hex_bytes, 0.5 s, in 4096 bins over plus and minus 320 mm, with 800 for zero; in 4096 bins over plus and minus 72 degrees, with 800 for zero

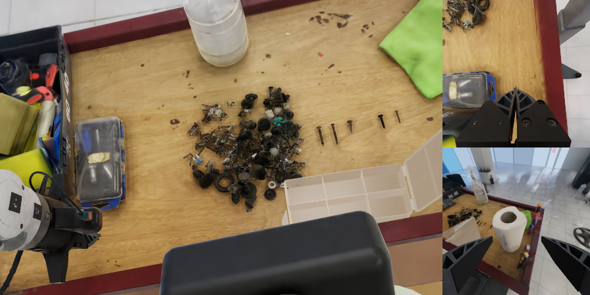R 354 637 317, -41 58 71, 86 -2 51, 89. L -333 823 235, 16 98 13, 4 13 -99, 1. Camera 869, -15 90 40, 99 16 0

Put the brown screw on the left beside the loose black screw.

80080080080080080001E8AE6B97798088058DCFFF
